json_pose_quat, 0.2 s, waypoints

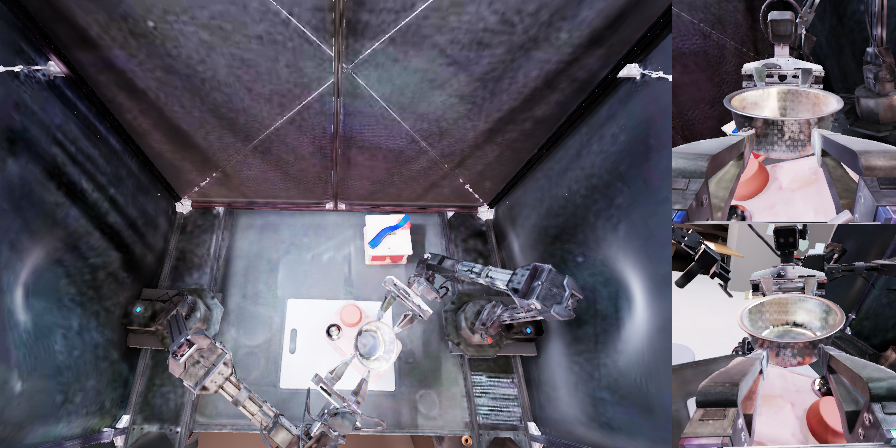R -38 -142 245, -80 60 0, 57 76 32, 44. L -137 -69 249, 79 -61 0, -58 -75 -30, 45. Camera -164 3 1142, 42 -1 -91, 1 -100 1
{"right": {"position": [-0.038, -0.142, 0.245], "rotation": [0.625, -0.112, -0.699, -0.330], "gripper": 0.044}, "left": {"position": [-0.137, -0.069, 0.249], "rotation": [0.124, 0.627, -0.329, 0.695], "gripper": 0.045}}

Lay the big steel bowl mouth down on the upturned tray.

{"right": {"position": [-0.041, -0.144, 0.238], "rotation": [0.532, 0.051, -0.707, -0.463]}, "left": {"position": [-0.121, -0.075, 0.251], "rotation": [-0.056, 0.539, -0.463, 0.702], "gripper": 0.044}}
